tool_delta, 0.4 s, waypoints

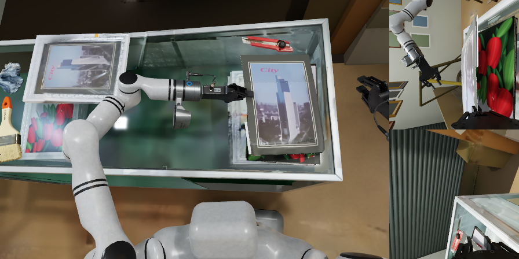R 319 729 286, -29 50 81, 17 87 -47, 27. L 41 763 290, 97 25 -1, -25 97 0, 2. Camera 849, -15 96 25, 99 15 0

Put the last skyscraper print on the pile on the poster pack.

R500500500500500500502 L506498511499505502498
